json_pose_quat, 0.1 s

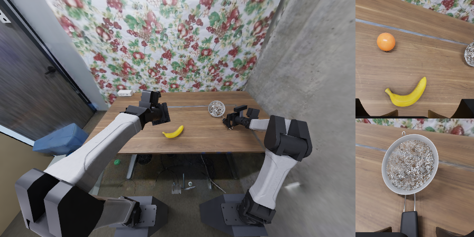R 537 -362 25, 82 34 -47, 38 -93 -2, 74. L 390 114 207, 71 -21 -67, 0 -95 30, 50. Camera 5 41 634, 69 0 -73, -2 -100 -2
{"right": {"position": [0.537, -0.362, 0.025], "rotation": [0.109, -0.841, -0.157, -0.506], "gripper": 0.074}, "left": {"position": [0.390, 0.114, 0.207], "rotation": [0.141, 0.911, 0.059, 0.382], "gripper": 0.050}}

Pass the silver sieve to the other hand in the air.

{"right": {"position": [0.550, -0.353, 0.016], "rotation": [0.116, -0.840, -0.162, -0.505], "gripper": 0.073}}
